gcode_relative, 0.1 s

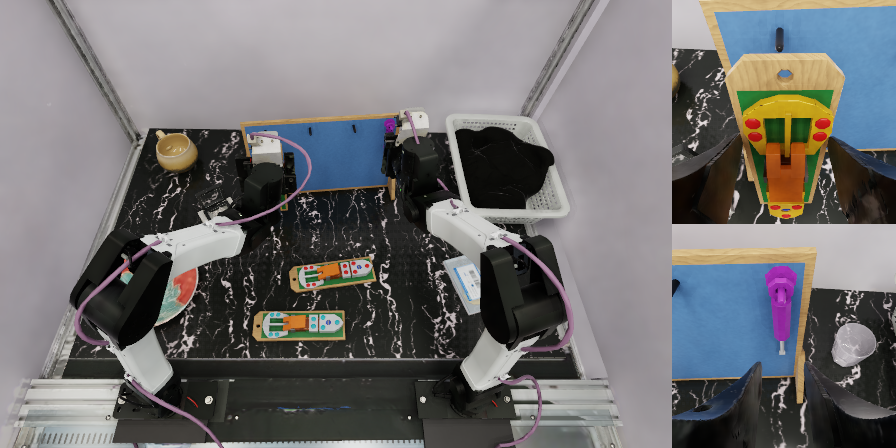R 510 -176 212, 97 9 -23, 10 -100 1, 31. L 474 118 189, 98 10 -17, 10 -100 -3, 68. Camera -124 -21 889, 54 -2 -84, 0 -100 2

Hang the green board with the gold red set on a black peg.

T1 G91 G1 X0.0 Y0.0 Z0.0 A0.0 B0.0 C0.0 S31.4
T2 G91 G1 X4.0 Y0.6 Z-0.3 A0.1 B-0.3 C-0.3 S56.3
